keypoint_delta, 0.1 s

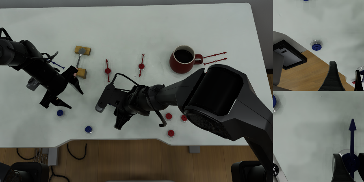R -56 799 234, -31 94 18, 41 -4 91, 24. L -206 743 255, 39 90 -21, 58 -6 81, 51. Camera 855, -1 94 35, 100 1 0

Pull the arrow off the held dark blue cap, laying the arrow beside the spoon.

R461499500505499508495500488 L488504502508495503514491488
